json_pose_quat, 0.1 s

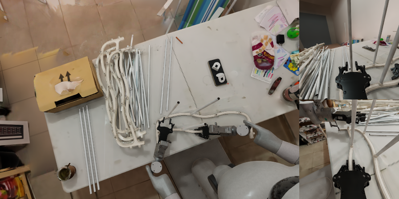R 270 -13 16, 38 75 -53, 89 -46 -1, 15. L 409 125 95, 75 -66 0, -66 -75 1, 30. Camera 366 258 1231, 17 -9 -98, -46 -89 0
{"right": {"position": [0.270, -0.013, 0.016], "rotation": [0.254, -0.748, -0.454, -0.411], "gripper": 0.015}, "left": {"position": [0.409, 0.125, 0.095], "rotation": [0.252, 0.662, -0.246, 0.662], "gripper": 0.030}}

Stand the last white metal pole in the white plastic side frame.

{"right": {"rotation": [0.253, -0.749, -0.454, -0.412], "gripper": 0.000}, "left": {"position": [0.368, 0.163, 0.095], "rotation": [0.263, 0.695, -0.239, 0.625]}}
